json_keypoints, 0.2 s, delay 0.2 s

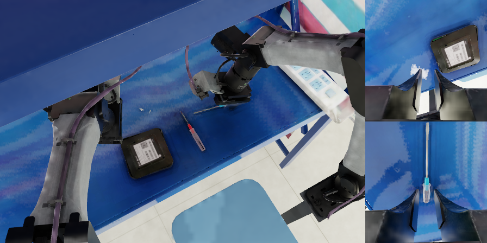R 339 -174 18, 5 37 -93, 99 -17 -2, 28. L 352 156 106, 29 -16 -94, -49 -87 0, 23. Camera 14 144 841, 37 -20 -91, -47 -88 0
{"right": {"points": [332.8, -218.0, 129.0, 314.9, -170.0, 17.9, 362.4, -178.2, 17.1]}, "left": {"points": [317.2, 175.5, 219.6, 341.5, 137.3, 106.4, 362.6, 174.6, 106.5]}}

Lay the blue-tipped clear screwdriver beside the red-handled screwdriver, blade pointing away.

{"right": {"points": [333.1, -217.1, 124.4, 330.0, -171.4, 13.0, 349.6, -175.2, 12.7]}, "left": {"points": [317.2, 175.4, 219.8, 341.3, 136.8, 106.6, 362.9, 174.8, 106.7]}}
